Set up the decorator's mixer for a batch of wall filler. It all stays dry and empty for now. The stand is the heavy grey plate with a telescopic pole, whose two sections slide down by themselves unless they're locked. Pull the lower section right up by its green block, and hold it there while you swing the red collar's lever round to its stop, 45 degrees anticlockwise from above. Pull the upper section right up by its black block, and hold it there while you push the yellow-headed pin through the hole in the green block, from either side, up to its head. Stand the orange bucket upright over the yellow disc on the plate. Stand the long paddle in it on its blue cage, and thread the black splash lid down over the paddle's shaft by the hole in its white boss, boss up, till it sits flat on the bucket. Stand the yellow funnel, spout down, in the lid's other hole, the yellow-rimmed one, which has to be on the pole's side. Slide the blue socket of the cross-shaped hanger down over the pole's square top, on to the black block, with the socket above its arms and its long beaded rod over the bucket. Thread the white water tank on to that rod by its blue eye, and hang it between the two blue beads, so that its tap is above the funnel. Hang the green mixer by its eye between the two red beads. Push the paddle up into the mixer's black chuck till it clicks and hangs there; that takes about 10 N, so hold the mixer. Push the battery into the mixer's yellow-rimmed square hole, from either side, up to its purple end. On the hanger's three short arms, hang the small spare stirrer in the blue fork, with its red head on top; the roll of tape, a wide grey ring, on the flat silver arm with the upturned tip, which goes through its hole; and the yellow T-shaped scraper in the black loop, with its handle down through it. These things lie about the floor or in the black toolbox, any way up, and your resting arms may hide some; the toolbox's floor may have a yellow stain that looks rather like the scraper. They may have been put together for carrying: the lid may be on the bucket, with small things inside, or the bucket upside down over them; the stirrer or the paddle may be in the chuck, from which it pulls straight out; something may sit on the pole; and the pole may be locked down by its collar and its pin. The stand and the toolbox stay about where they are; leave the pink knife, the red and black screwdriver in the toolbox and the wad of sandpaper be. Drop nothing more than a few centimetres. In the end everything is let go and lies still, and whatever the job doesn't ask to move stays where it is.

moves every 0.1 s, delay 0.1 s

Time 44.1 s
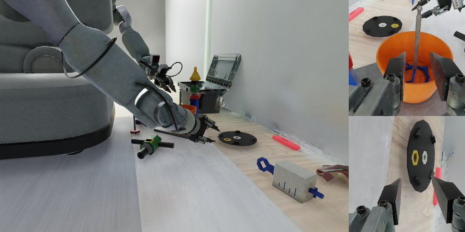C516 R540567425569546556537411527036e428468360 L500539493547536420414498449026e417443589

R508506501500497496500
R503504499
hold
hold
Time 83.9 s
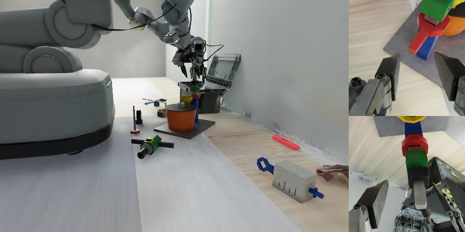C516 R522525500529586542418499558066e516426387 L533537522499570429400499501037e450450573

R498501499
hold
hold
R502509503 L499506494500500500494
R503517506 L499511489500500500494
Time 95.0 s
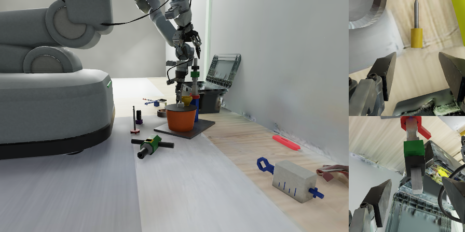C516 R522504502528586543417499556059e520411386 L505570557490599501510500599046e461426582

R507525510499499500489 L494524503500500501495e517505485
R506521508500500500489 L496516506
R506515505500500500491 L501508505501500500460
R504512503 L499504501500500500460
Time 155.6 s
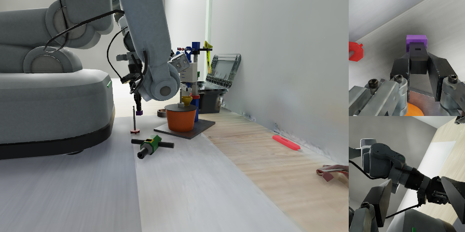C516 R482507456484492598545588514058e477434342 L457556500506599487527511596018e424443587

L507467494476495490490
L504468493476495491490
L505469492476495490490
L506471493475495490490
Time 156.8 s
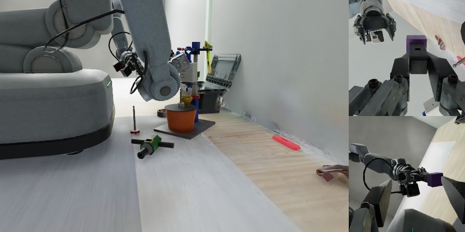C516 R482507456484492598545588514058e477434342 L469516486549520415535584540018e406427596

L507483494480496492490
L506485494482496493490
L506490497487496494490
L502493498490498496490e492520487
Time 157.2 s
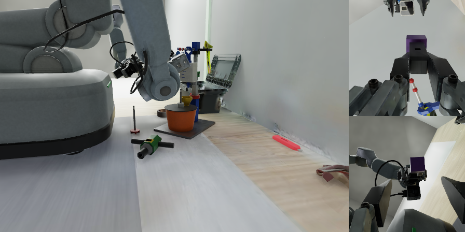C516 R482507456484492598545588514058e477434342 L472507483555490417543589518018e406440590

L501498500495499498490e492511493
L501501502
L501501501
hold
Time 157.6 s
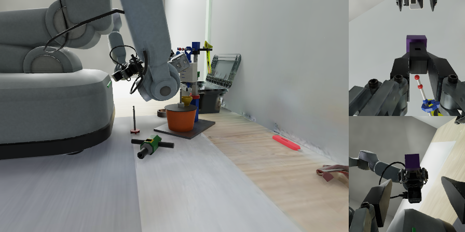C516 R482507456484492598545588514058e477434342 L472506482556483419545588512018e405445587

hold
R498499513
R496497525499500500500
R494493536499499499500
R494492541
R494492538500500499492
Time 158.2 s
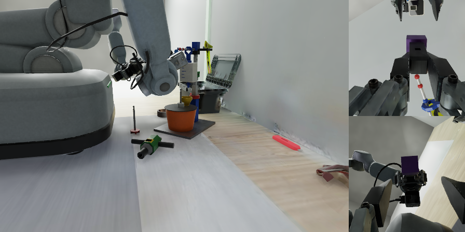C516 R481507466485495599545589511058e478435344 L473506482556483419545588512018e405445587

R494493532500500500492e499512506
R497495522501500500494e497510504
R498496517
R499499508500500500460
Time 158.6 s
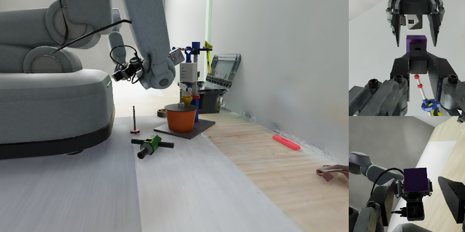C516 R479505478485495599545588511051e479439346 L473506482556483419545588512018e405445587

R499499503500500500460
R500499501500500500460
R501500500500500500475
R501500500500500500475
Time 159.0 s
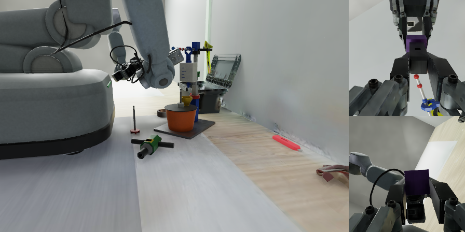C516 R479505479484495599545588511026e479440347 L473506482556483419545588512018e405445587

R501500500500500500475
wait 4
L499500500500500500525
L499500500500500500525
L500500500500500500521
L500500500501500500506
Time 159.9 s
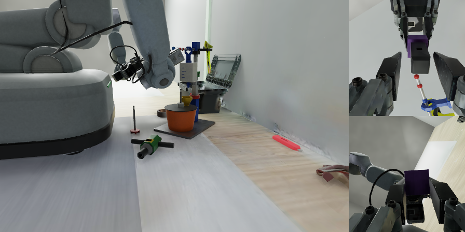C516 R479505479484496599545588511026e479440347 L473506482556483419545588512038e405445587

hold
hold
hold
hold
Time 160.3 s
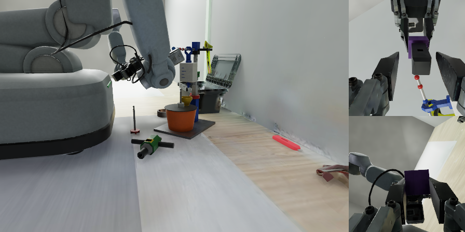C516 R479505479485496599545588511026e479440347 L472506482556483419545588513041e404444587

hold
L493503511
L485505522
L479511532500499502500
L478512535499499503500
R499504494497499497490 L489514532493497508500e484502496
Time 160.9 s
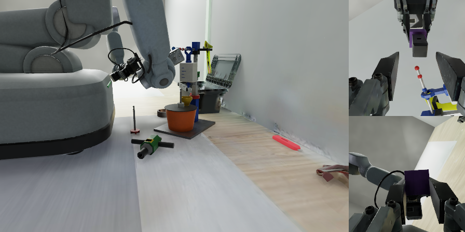C516 R479505479485496599545588511026e479439347 L467507491556482419545589512041e402442588

R500509488493498494490 L501516528489494513500e485509492
R501516479489498490490 L510516524485491517500
R500518474487498488490 L513516521483491519500
R500522466483497485490 L514516519483491519507
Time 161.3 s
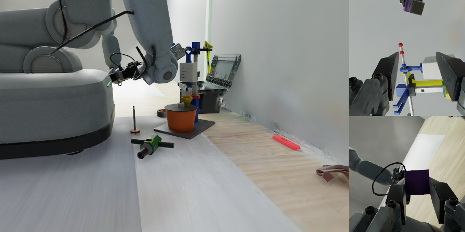C516 R479510473482509598554584502026e478434343 L468512503567481428525597498041e398444586

R501523462481497483490 L513517519483490519507
R502523459481497483490 L512517519482490519511e486508491
R500524458481496483490e478471480 L511517518482491519508e485506492
R500526457480496482490e477474483 L512518520483490518512
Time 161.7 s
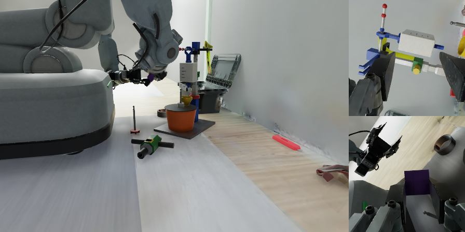C516 R479521456483540590573566485026e473421335 L474519511581486443499597474050e395447584

R502526458480497482490 L511518519483490518508
R501527460481497482490 L509518516482491519512
R499529460481497482490 L509517516481491519508
R497530462481497484490 L508517517482491518512e490495500
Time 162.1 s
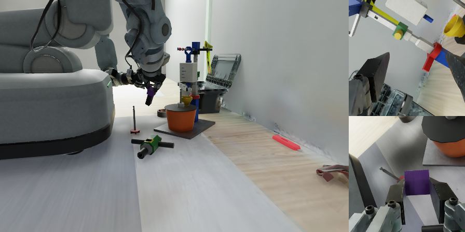C516 R481533438494568573589537473026e465412330 L479527519591498458478583449063e392447583

R496529465482497485490 L507518515482491518508e490494501
R498528471484497486490 L506518517482490519512
R496528474485497488490 L505518515482491518509
R496523482488498491490 L504518514482491518513
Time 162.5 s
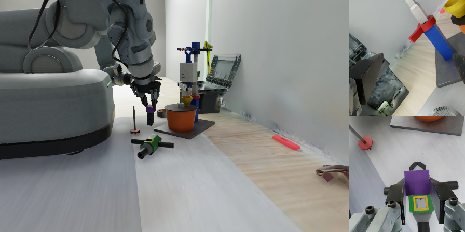C516 R482545424509584553595508471026e463410329 L482536527594515470467558426076e390444584

R496518487491498493490 L503519513482491518509
R497509493496499496490 L503518512482492518513
R497503497e495503499 L501519511482492518509
R499501498 L500520512483491517513e499491505
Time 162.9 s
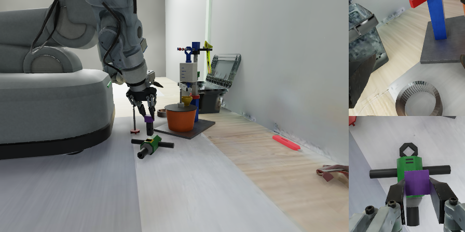C516 R480551420515588545596497473026e464413329 L483545533591535476466526410091e391441587

R501501498 L498523511483491517509e497494502
R501501498 L492536517488494512506
R501501498 L486547521494497506500
L482546520499498503500
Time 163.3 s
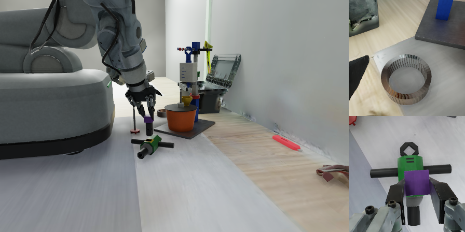C516 R480551419515588545596497472026e463413329 L482558538585548476473500404101e391441587

L482537515e487522480
L489520508e488513486
L495508507
L501500504
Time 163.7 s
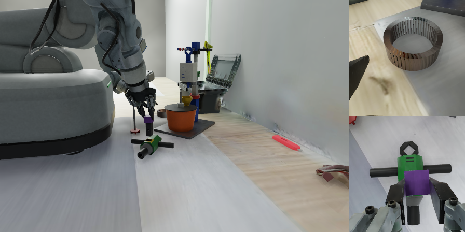C516 R480551419515588545596497473026e463413329 L476570542584549476473499404101e388448581

hold
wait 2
R500503501
R499507502500499501490
R497509503
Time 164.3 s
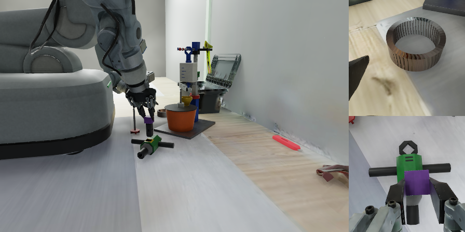C516 R480552419515588545596497473026e463414329 L476569543584549477473499404101e388448581

R498509502
R498509501
R498509501
R497509501
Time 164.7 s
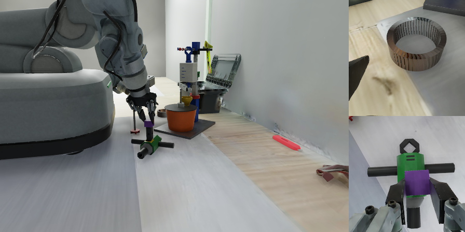C516 R480555420515588545596497473026e465416330 L476569543584549477474499404101e388448581

R497510499499500501490
R500500500500500500490
R500500500
hold
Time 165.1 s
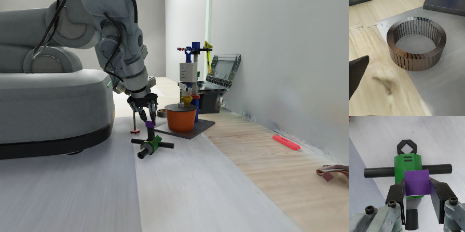C516 R481555420516588545596496473026e465417330 L476569543584549477474499404101e388448581

hold
R500499502
R500499502
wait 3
R498498500
R496497500
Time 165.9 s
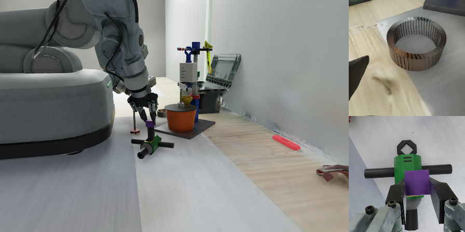C516 R482555420516588545596497473025e465416330 L476569543584549477474499404101e388448581

R495498499501500502490
R493499499
R495500498
R497501499
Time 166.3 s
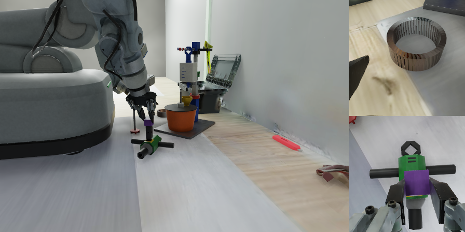C516 R480554420514588546596499473025e464416330 L476569543584549477474499404101e388448581

R497501499
R498503499
R498505499
R498505499
R498506499
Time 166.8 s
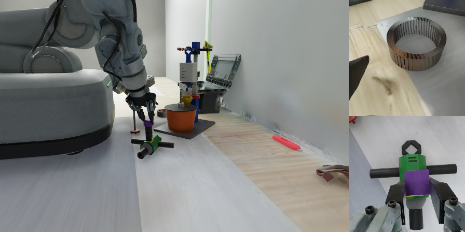C516 R480555420514588546596499473025e464416330 L476569543584549477474499404101e388448581

R498507499
R498505498
R498505498
R499507498
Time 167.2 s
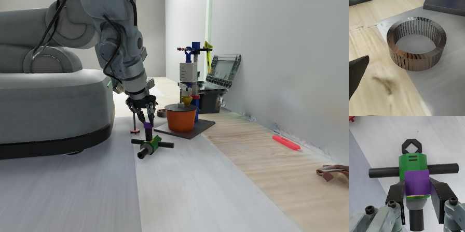C516 R480556420514588546596499473025e465418331 L476569543584549477474499404101e388448581

R499506499
R499503498
R498501498
R498501498
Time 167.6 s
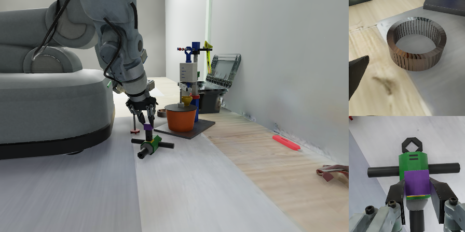C516 R480558420514588546596499473025e465419331 L476569543584549477474499404101e388448581

R499501499
R499501499
R499501499
R499501498
R499501498
R499501499
hold
R499501498
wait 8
R500504500
R500507500
R500509501
R500509501
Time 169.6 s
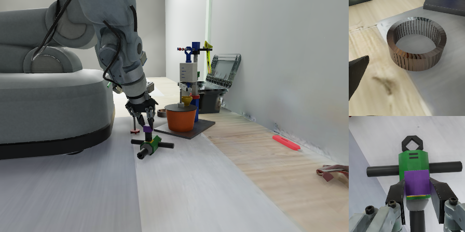C516 R479560420514588546596499473025e466420331 L476569543584549477474499404101e388448581

R500509501
R500509501
R500510501
R500511501
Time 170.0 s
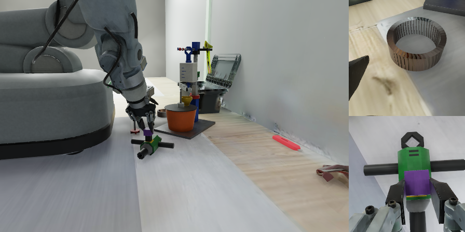C516 R480563420514587546596499473026e467422333 L476569543584549477474499404101e388448581

R499510499
R499509498
R499508498
R499508498
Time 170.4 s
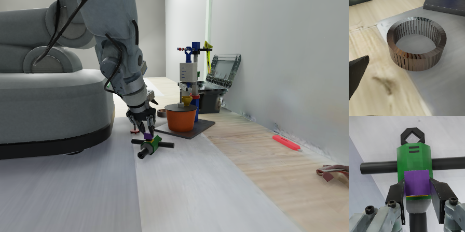C516 R480566420514587547596499473026e467425334 L476569543584549477474499404101e388448581

R499508498
R499508498500501501490
R499506498
R500500500500500500490
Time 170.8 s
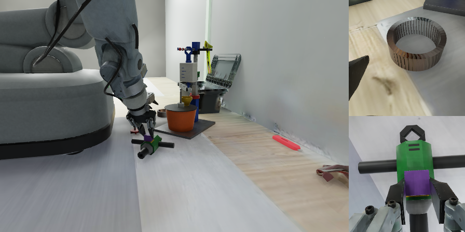C516 R480568420514587547596499472026e467426334 L476569543584549477474499404101e388448581

hold
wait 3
R500501500500500500524 L507505498500501500500
R500501500500500500524 L515510496500502500500
R500500500500500500521 L522514495501502500500
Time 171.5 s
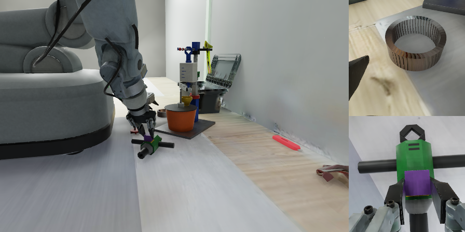C516 R480568420514587547596499472035e467426334 L478571542584549476473499404101e389450580

R500499501501500500507 L525515495501502500500e504519485
R498488495 L522513495e501518485
R496477489 L519510500
R491468497504496500500 L512509500
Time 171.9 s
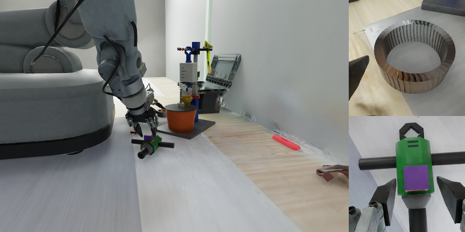C516 R479566417515587547596499472048e467424333 L486576539583549474471499404101e391456575

R488464510509492500500 L512505498
R483468531514487501495 L506503500500501500460
R481473546517483501495 L503501500500501500460e494503495
R480481559520481500492 L502500502501500500460e491502494
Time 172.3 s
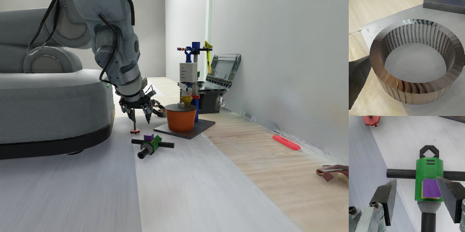C516 R473553424506580560599503487046e465417330 L489578539583549474470499405088e392459573

R482489561520480500495 L500500501500499500460
R483496558518481500500e508542518 L499500500500500500460
R487500554516483500500e506544521 L500500499500500500460
R491503541512488500500
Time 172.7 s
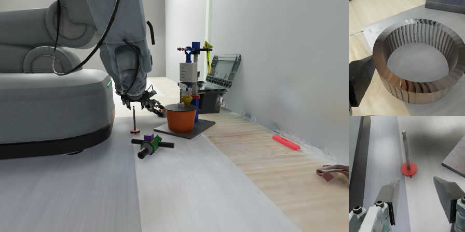C516 R463549449485560578599503517041e469429336 L490578539583549475471500404084e390460571

R494503531509491499500
R498502514505496500500 Le494501496
R502500506 Le494501496
R503500500
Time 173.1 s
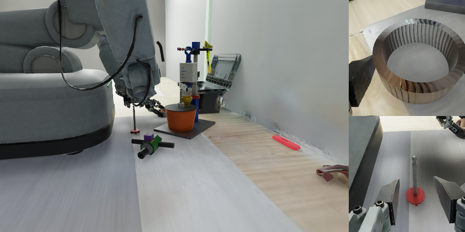C516 R461550459476552582596501527041e471439342 L490578539583549475471500404084e389460570

R502498502
R501497502
R501497502
R501497502
R501497502
R501497502
R501498502
hold
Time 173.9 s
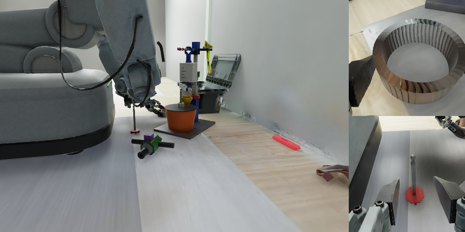C516 R461550459477551582596501527041e471440343 L490578539583549475471500404084e389460570

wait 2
R497507511500497499500 L500486500
R493514522500494499500 L500472500
R492516527501495499492 L508459500493500502490
R492517524500497499492 L514454496487501503490
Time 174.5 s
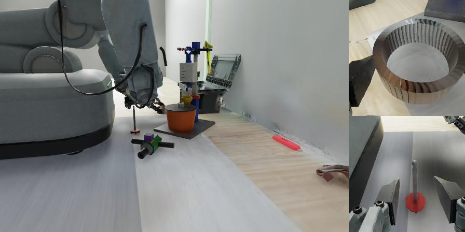C516 R459552465473551582595500532040e473444346 L489572539582551474471498404084e387455574

R493515516499499500493 L525448496482501504490e497474520
R493510512 L529447495477501506490e499477516
R497506504499500500467e495507503 L535442498474500506490
R498503501500500500467e495503500 L537442501475501507490
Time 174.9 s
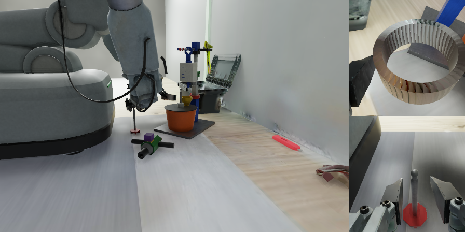C516 R457557472472551581594500533027e474450351 L497553537577548458472467410084e387445583

R500501499500500500479 L540441500475501506490
R500501499500500500493 L542441501475500506490
R500501499500500500493 L541444500474501507490
R500501499500500500493 L542445502474501506490e515512497
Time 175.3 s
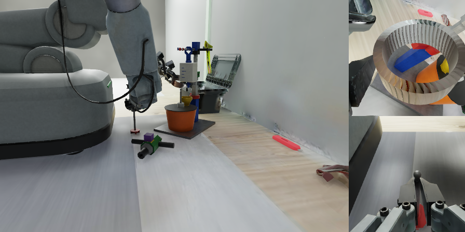C516 R457557472472551581594500533007e473451351 L511531535570538440478431431084e392441587

L543448503475500506490e517518493
L543449501475499507490
L543451499475499507490
L542453496475500507490
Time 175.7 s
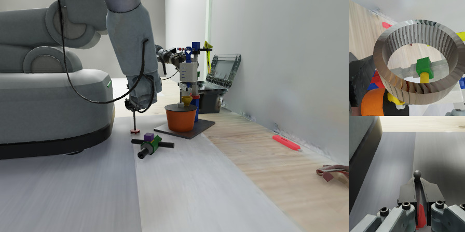C516 R457557472472551581594500533007e473451351 L526510534566520428487408463084e400446585

L536462492477500506490
L531468491480499505490e527506498
L522480491485500505490e524497504
L515489490489501504490
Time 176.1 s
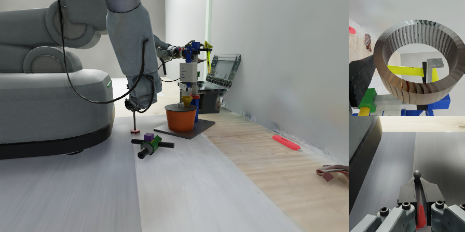C516 R457557472472551581594500533008e473451351 L540495530565501424496400495084e410451583

L508496495495500502490
L502501497e506496503
Le503496503
hold
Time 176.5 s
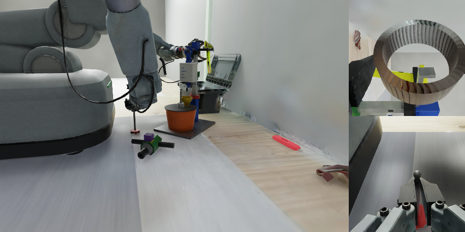C516 R457557472472551581594500533008e473451351 L542493528565498424499400502084e414450584

L502499501
L502499501
L501499501
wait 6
R501488500 L497499492
R501475500 L492498484500500498490
R503464507504499493493 L487499476500501497490
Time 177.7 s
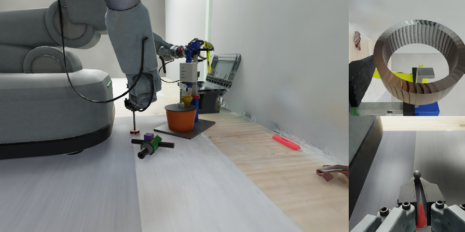C516 R456555471472552581594500533008e473449350 L542493526565497424498400502084e414449585

R504461514507498488493 L486499474500501497490e498492506
R505464518509497484493 L486500474500501497490e499491506
R508468521511496480493 L485502473
R509470523512496478493e490501495 L490508482
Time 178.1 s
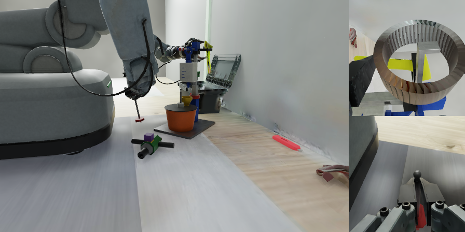C516 R459543475479550584591479536008e472444346 L537492517565495424493400501084e413448586

R508470524512496477493e489503496 L494516491500501500490
R509470525512496477493 L498517498
R509471525512496477493 L499514500
R510472526512496476493 L500507501e508497502
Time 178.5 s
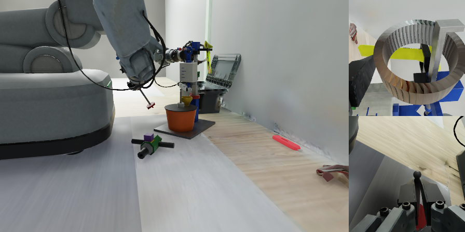C516 R463533484489542590575443535008e469445345 L535497513564495423493400501084e413450584

R509473527512496476493 L500503500e508494505
R510473527512496477493 L500501500500500500519
R510474527512495477493 L500501501500500500519
R512476526512495476493e497514511 L500501501500500500517
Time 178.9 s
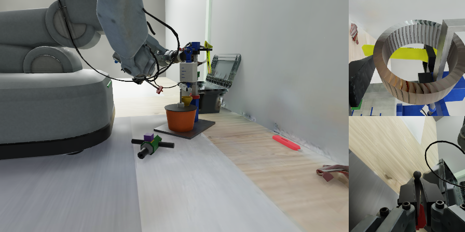C516 R466523494496529595547416528008e469449348 L535498513564494423493400501090e415448585

R514477527512496476493e497515512 L500501500500500500506
R514478526512497477493 L492502510e500490507
R512478526512496477493 L484502520e496485510
R513478526511496476493 L477505530
